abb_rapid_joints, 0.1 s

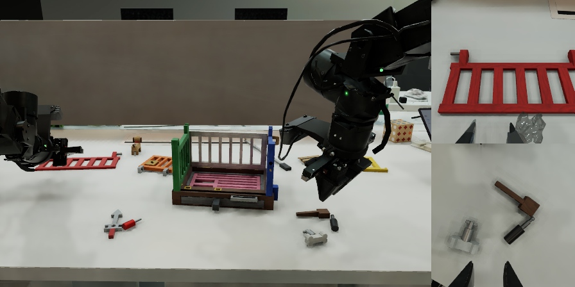R joints 27 86 62 -47 5 -13, 297 -168 82, 29 6 -96, 61 -78 13, 25. L joints 9 117 65 24 5 3, 548 381 47, 86 6 -50, 6 -100 -1, 25. Camera -228 17 343, 95 0 -32, 0 -100 0
T_ROB_R: MoveAbsJ [27.5,86.3,61.8,-47.2,5.3,-12.7], vmax, fine, tool0;
T_ROB_R: g_MoveTo 25.3;
T_ROB_L: MoveAbsJ [9.4,117.3,64.8,24.1,4.7,3.3], vmax, fine, tool0;
T_ROB_L: g_MoveTo 25.3;

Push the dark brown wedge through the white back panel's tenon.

T_ROB_R: MoveAbsJ [23.3,81.0,51.8,-32.0,1.5,0.0], vmax, fine, tool0;
T_ROB_R: g_MoveTo 30.1;
T_ROB_L: g_MoveTo 25.7;
